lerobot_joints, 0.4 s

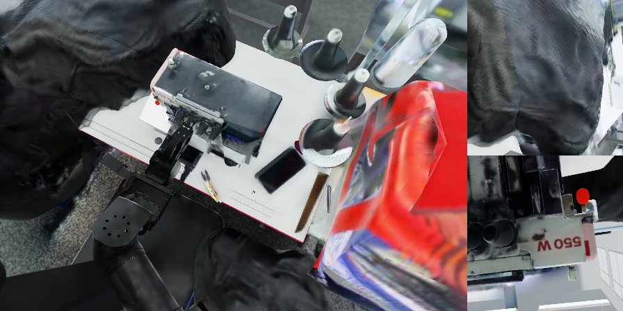R joints 5 -34 64 -114 46 62 -34, 385 -135 202, 100 -2 -1, 0 -13 99, 16. L joints 24 8 24 -152 -19 71 -54, 363 334 307, 80 -20 -57, -26 -97 -2, 107. Camera 220 -345 783, 26 13 -96, 44 -90 0
{"right_j1.pos": 4.8, "right_j2.pos": -33.7, "right_j3.pos": 64.5, "right_j4.pos": -114.3, "right_j5.pos": 45.5, "right_j6.pos": 62.4, "right_j7.pos": -34.5, "right_grip.pos": 14, "left_j1.pos": 23.5, "left_j2.pos": 8.0, "left_j3.pos": 24.5, "left_j4.pos": -152.3, "left_j5.pos": -18.5, "left_j6.pos": 70.6, "left_j7.pos": -54.0, "left_grip.pos": 100}

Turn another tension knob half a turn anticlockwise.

{"right_j1.pos": 5.2, "right_j2.pos": -33.5, "right_j3.pos": 64.0, "right_j4.pos": -114.0, "right_j5.pos": 45.9, "right_j6.pos": 61.9, "right_j7.pos": -34.5, "right_grip.pos": 2, "left_j1.pos": 23.5, "left_j2.pos": 8.0, "left_j3.pos": 24.5, "left_j4.pos": -152.3, "left_j5.pos": -18.5, "left_j6.pos": 70.6, "left_j7.pos": -54.0, "left_grip.pos": 100}
